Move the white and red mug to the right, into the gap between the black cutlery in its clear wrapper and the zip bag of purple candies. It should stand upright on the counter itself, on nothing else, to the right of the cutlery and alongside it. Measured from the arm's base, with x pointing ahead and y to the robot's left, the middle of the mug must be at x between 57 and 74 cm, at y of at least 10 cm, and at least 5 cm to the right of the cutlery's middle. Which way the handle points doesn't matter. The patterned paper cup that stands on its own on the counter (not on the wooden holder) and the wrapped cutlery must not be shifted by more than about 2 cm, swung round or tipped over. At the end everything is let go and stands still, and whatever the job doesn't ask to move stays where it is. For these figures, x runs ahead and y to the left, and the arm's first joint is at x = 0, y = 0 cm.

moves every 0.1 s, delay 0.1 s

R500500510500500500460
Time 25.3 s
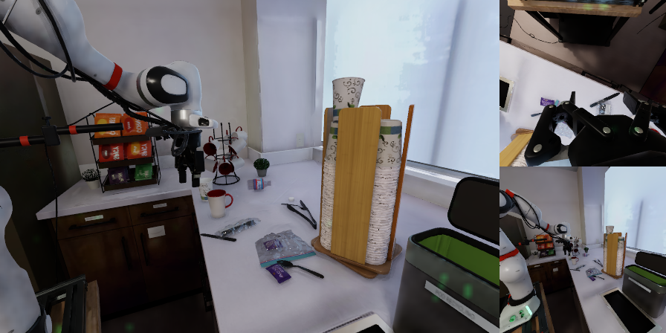C516 R449560404495598482436511576088e384456324

R500501520500500500460
R501504542501500499461
R501508560501501499472
R502514577502502498482
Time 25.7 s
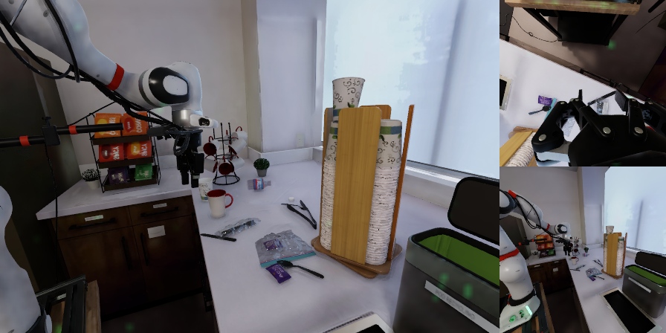C516 R448560410496598483435510576059e386456327

R504520587502502497492
R506525592502502496500
R507529594503503496500
R507531594503503496500
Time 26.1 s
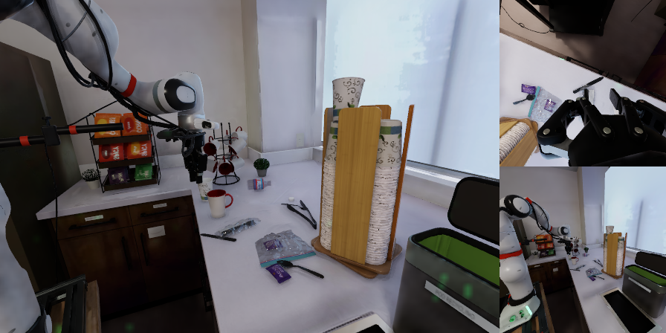C516 R448565433499599486437510577046e398459339

R507533594503504496500
R507534593503504496500
R507535594503503496500
R507534587503503496500
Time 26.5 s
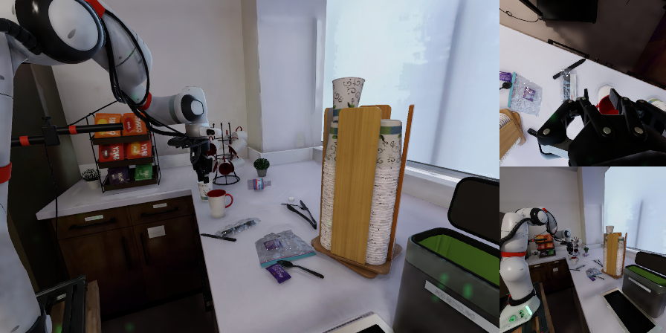C516 R448574458502599490439509579046e410468356

R508533581502503497500
R509527563501502498500
R510520548
R510511528498502498500
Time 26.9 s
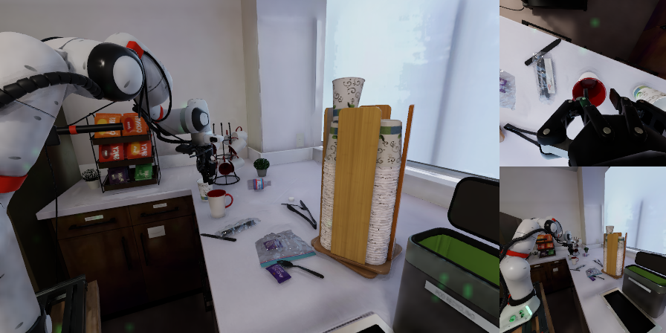C516 R448584480504600494440507579046e417481371

R509503514498502498500
R507498506498501498500
R506496501497501497500
R505496499497501497500
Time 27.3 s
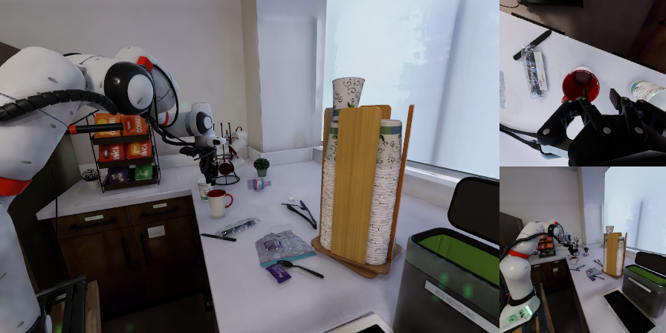C516 R449586485503600495440506580046e419487376

R504497498497501497500
R503499499
hold
hold
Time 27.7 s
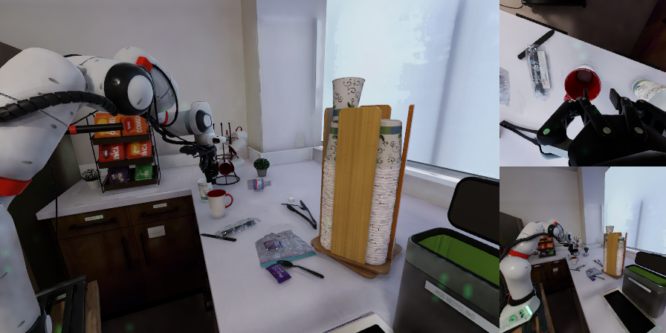C516 R450585485505600493441509580046e418487376

hold
hold
hold
hold
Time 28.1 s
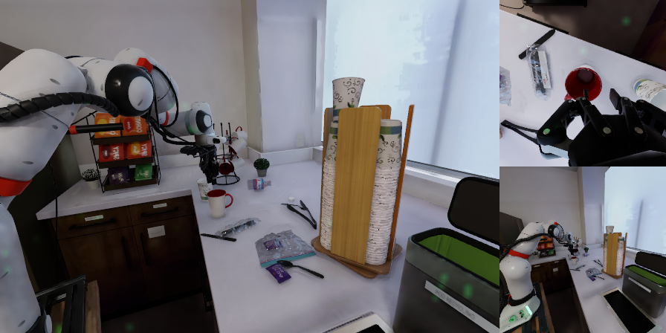C516 R451586485506600492441510580046e418488377

hold
R501508506502500500500
R504516512503500500500
R504532513503501500500
R504546513503502499500
R503546511503501499500
R501541509
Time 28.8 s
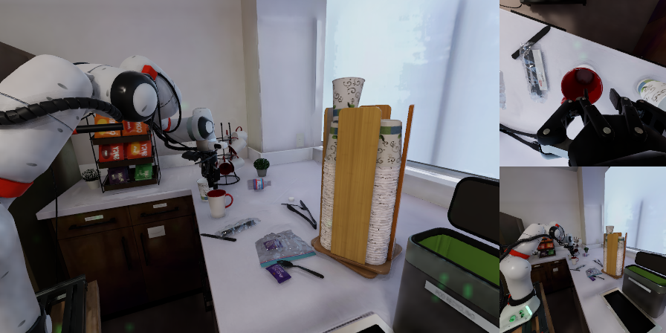C516 R451594486506600492442510581046e419491379

R500526505502500500500
R499514501501500501500
R500504502501500501460
R500500503502500500460
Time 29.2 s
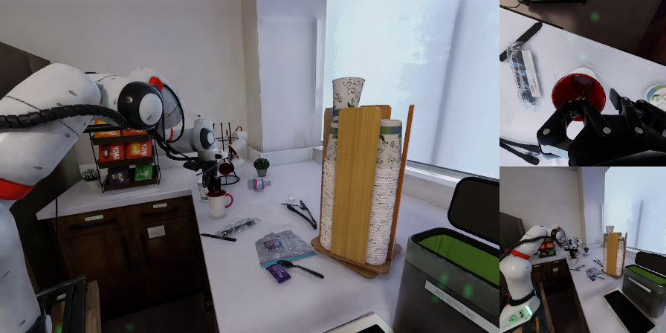C516 R451603486506599491442510581044e420495381

R500499503502500500460
R500500503501500500468
R500500503501500500478
R500500503501500500488
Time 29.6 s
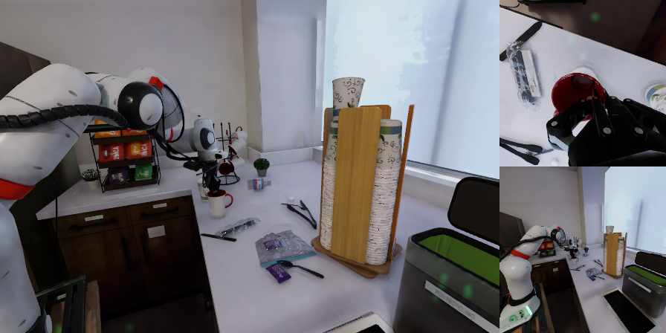C516 R451603486506599491442510581010e420495381

R500500502501500500493
R500500502501500500493
R500500502501500500493
R500500502
hold
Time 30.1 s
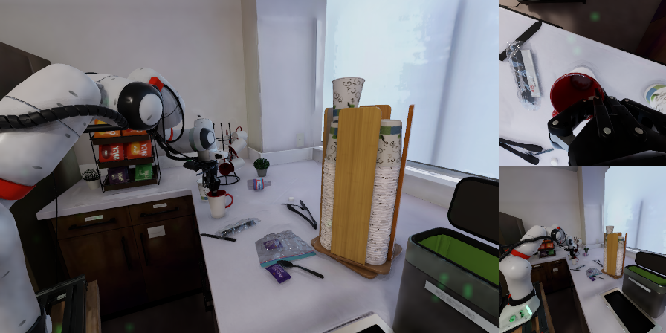C516 R451603487506599491442510581007e420496381

hold
hold
R501493493
R503485486499500501493
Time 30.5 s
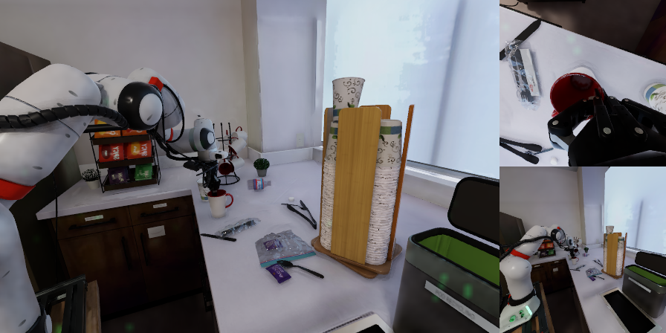C516 R451603487506600492442510581007e420495381

R510470474498500502493
R517455462497500502493
R533449447497500502493
R544448435498499502493
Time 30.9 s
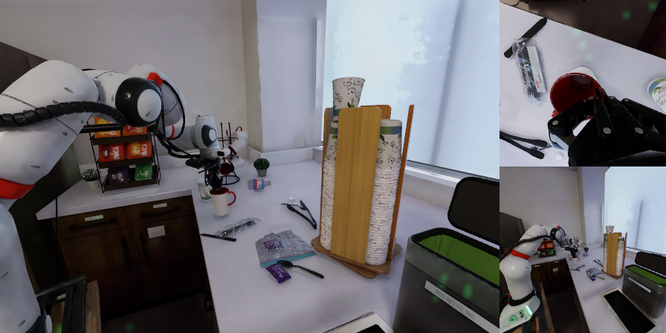C516 R456598485507599492444510582007e421492379

R552461427498498502493
R555474423499498502493
R554489423499498502493
R552498426500498502493
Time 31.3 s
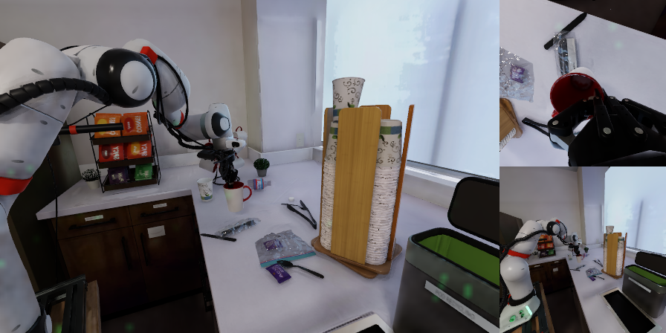C516 R475588468507599492444511582007e424483368

R544504433500497502493
R537505441501497502493
R523503455501497502493
R512501466501497502493
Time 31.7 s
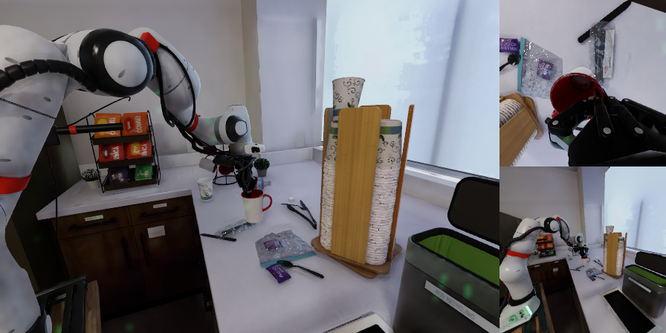C516 R493591449507599491445511583007e428480361

R501497479501497502493
R494494487501497502493
R490491492501498502493
R490490493501498502493
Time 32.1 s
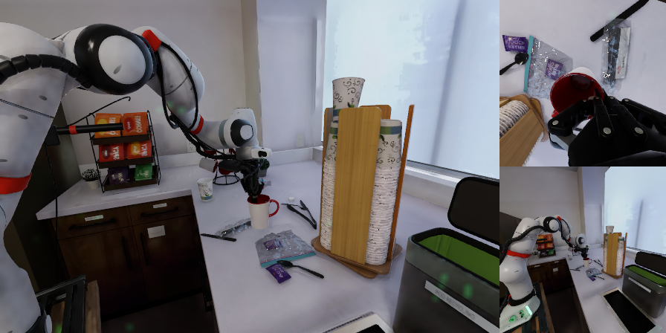C516 R497593444507599491444511582007e429479359

R491490493
R491491493
R493492493
R495495494
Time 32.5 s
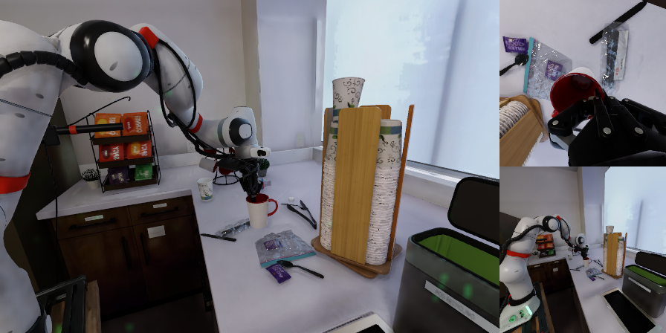C516 R496592444506600492443510582007e429478358

R497497497
hold
R499502502
R500502503
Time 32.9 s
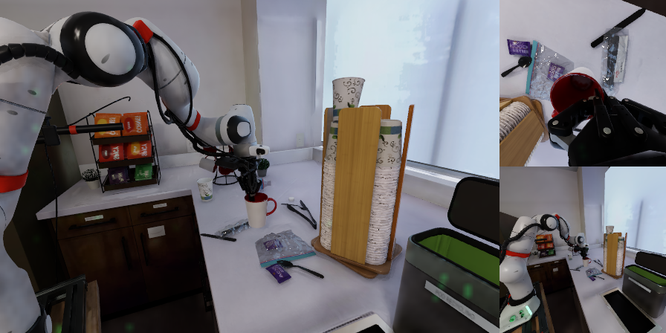C516 R494590442505600492443509581007e427476356

R501502503
R502501502
R502501502
R502501502
R501501502
R501502502
R501502502
R503512505500500499493
R504522508501500499493
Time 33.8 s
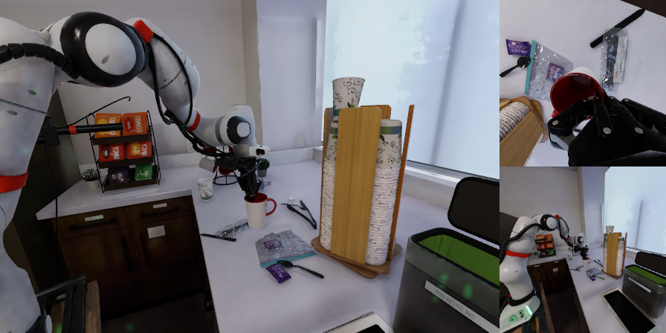C516 R494591442505600493442509581007e428477357

R505529508
R505532507501500498493
R504526503
R504519499498500498493
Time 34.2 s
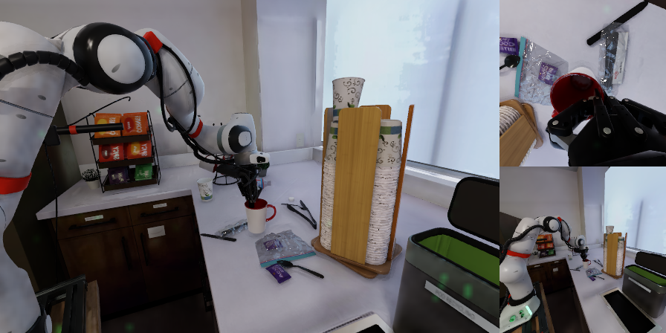C516 R494598444504600495442506581007e430479358

R503511496497501498493
R504505494497501497493
R504503495497501497493
R504504494496501497493
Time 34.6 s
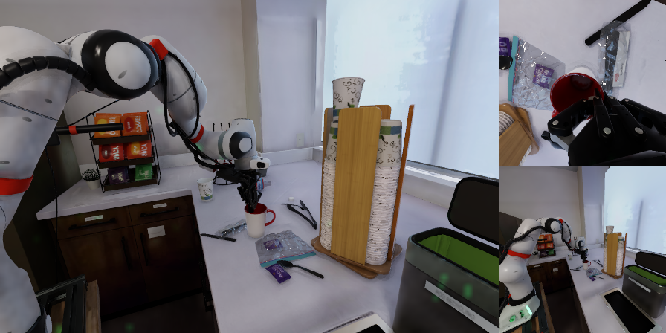C516 R494602445503600495442506581007e431481359

R504504494496501497493
R504504494496501497493
R504504494496501497493
R504504494496501497493
R502504495497501498493
R501503496
R500503497
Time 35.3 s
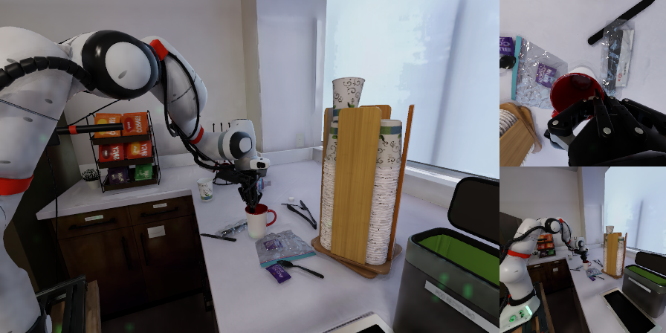C516 R494603444505600494442508581007e431481360

R500502497
R500502497
R500502498
R499502499
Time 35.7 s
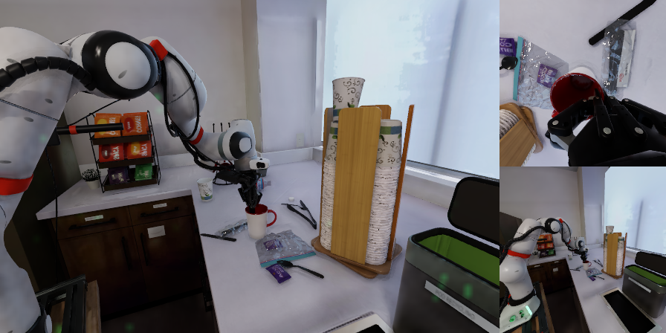C516 R495603443506600493443509581007e431481360

R499502500
R499502500
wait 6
R499502500500499500527
R499502500500499500527
R499501500500499500525
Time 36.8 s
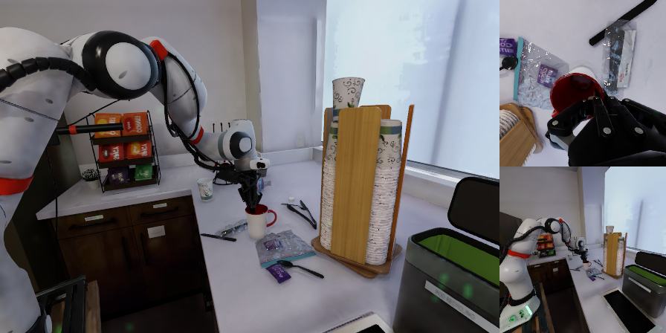C516 R494603443505600492443510581013e431481360

R501497502501499500515
R502492503501500499506
R503491503
R502492502
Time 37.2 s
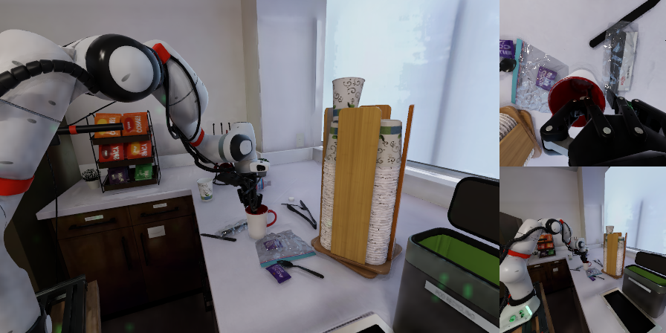C516 R494605443504600491443510581034e432482361

R500494501
R499496499
R498497499
R498499498
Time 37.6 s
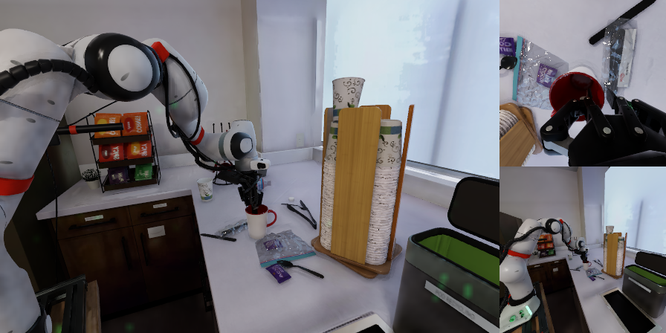C516 R495603444505600492443510582034e432482360

R497500498
R496493497499499501540
R494485496499499501540
R493467496499499501540
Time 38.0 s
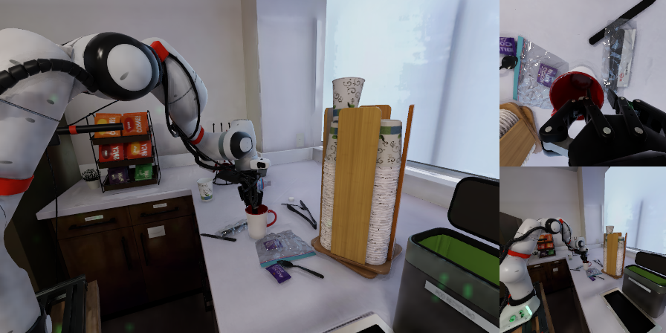C516 R495602443505600492443510581042e431481360

R491452497499500502540
R486445494500500502532
R481444493501500502522
R480458491502500502513
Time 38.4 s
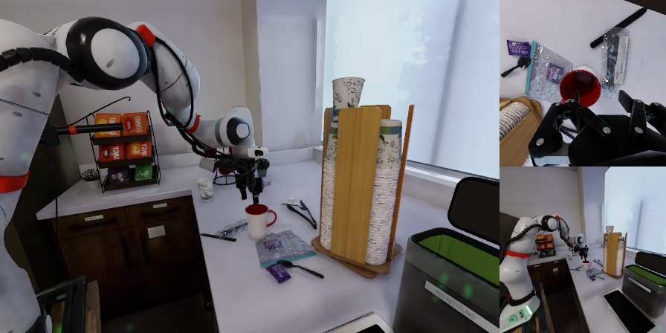C516 R493590443507599490443512581080e427477357

R479474489503500502500
R483489490502500502500
R488499492502500503500
R492503496502500503500
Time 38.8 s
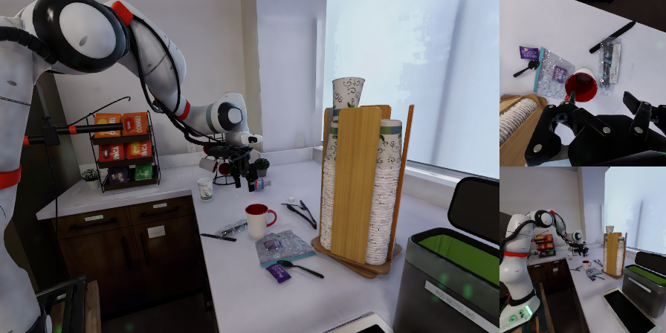C516 R489580440508599490443513581088e421471353

R495504499503500503500
R496503501503500503500
R497502502503500503500
R499501502503500502500
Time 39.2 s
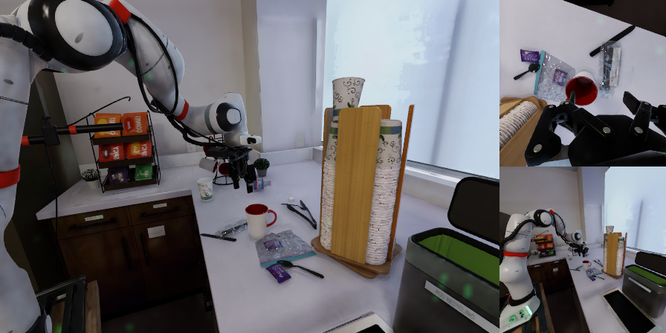C516 R488581439506599490443512581088e421470353

R500500502
hold
hold
hold
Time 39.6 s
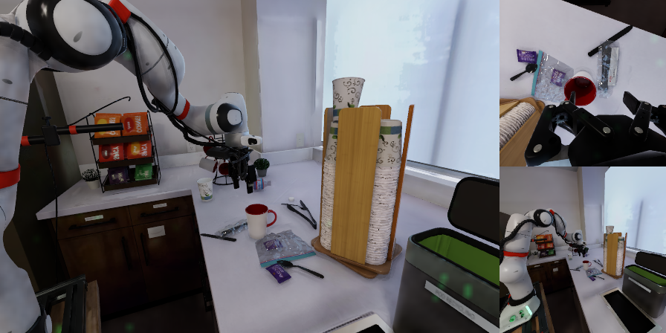C516 R488581440505600492443509581088e421470352

hold
hold
hold
hold
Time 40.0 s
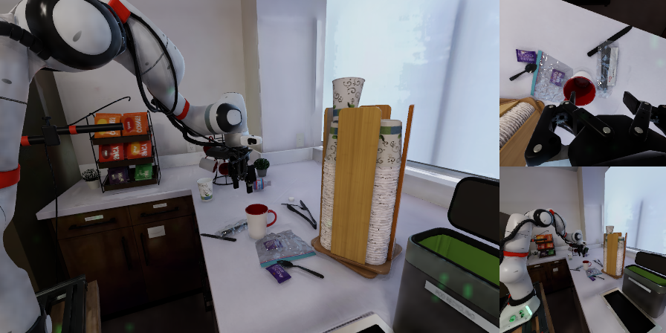C516 R488581440505600492442509581088e421470352

hold
hold
hold
hold
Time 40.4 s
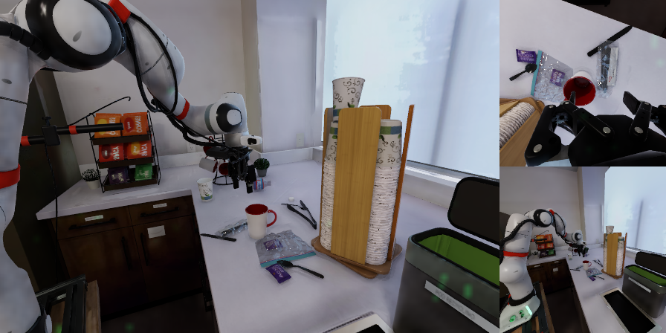C516 R488581440505600492442509581088e421470352

hold
hold
hold
hold
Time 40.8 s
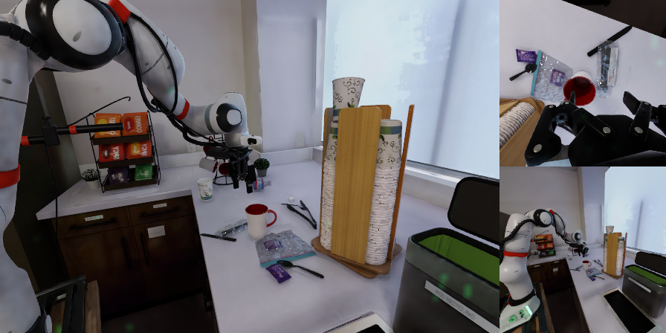C516 R488581440505600492442509581088e421470352

done
